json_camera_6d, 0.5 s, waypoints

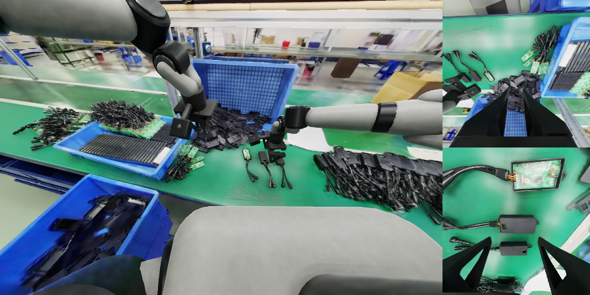R 226 30 583, 1 70 72, -1 -72 70, 85. L -63 -59 397, 4 58 82, -97 -18 18, 26. Base. Camera 482, 0 -70 -72
{"right": {"position": [0.226, 0.030, 0.583], "rotation": [-1.000, 0.016, 0.000, -0.012, -0.716, 0.698], "gripper": 0.085}, "left": {"position": [-0.063, -0.059, 0.397], "rotation": [-0.255, 0.795, -0.550, -0.966, -0.184, 0.182], "gripper": 0.026}, "base": [0.000, 0.000, 0.000]}

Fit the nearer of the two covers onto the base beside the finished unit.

{"right": {"position": [0.220, 0.044, 0.599], "rotation": [-1.000, 0.008, -0.009, -0.011, -0.708, 0.706], "gripper": 0.087}, "left": {"position": [-0.063, -0.059, 0.397], "rotation": [-0.255, 0.793, -0.553, -0.966, -0.183, 0.182], "gripper": 0.026}, "base": [0.000, 0.000, 0.000]}
